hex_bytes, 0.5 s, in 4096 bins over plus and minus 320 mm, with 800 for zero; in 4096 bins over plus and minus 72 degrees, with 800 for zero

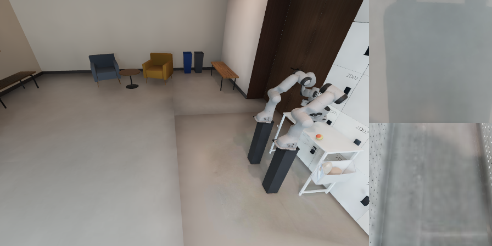R 1547 1132 1732, 9 88 47, 94 8 -33, 40. L 1639 1112 1978, -14 95 -28, 94 5 -32, 39. Camera 1206, 0 56 83, 100 0 0

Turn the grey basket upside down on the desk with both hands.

80181F664AB396F8F47796AD7377409AA5935A27B1
